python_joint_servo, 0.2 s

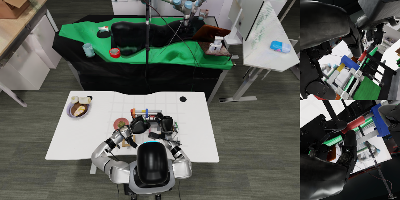R joints -15 -20 29 6 -41 12 -48, 371 -63 184, 76 48 -43, 50 -2 87, 10, tips -8 76 126, 3 94 122, -44 50 62. L joints -38 49 -49 -9 84 -10 21, 334 40 189, 77 -9 -63, 11 99 0, 76, tips -19 -41 127, -21 -130 126, -52 -47 58. Camera -146 11 1138, 57 -3 -82, -7 -100 -1
right.servo_j([-0.259, -0.343, 0.513, 0.104, -0.713, 0.207, -0.830])
right.gripper.move(0.010)
right.move_thumb(-0.008, 0.076, 0.126)
right.move_index(0.003, 0.094, 0.122)
right.move_middle(-0.044, 0.050, 0.062)
left.servo_j([-0.664, 0.859, -0.851, -0.156, 1.458, -0.178, 0.375])
left.gripper.move(0.076)
left.move_thumb(-0.019, -0.041, 0.127)
left.move_index(-0.021, -0.130, 0.126)
left.move_middle(-0.052, -0.047, 0.058)

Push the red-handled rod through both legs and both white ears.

right.servo_j([-0.268, -0.328, 0.522, 0.111, -0.721, 0.215, -0.828])
right.gripper.move(0.000)
right.move_thumb(-0.008, 0.077, 0.126)
right.move_index(0.003, 0.095, 0.122)
left.gripper.move(0.081)
left.move_index(-0.021, -0.129, 0.126)
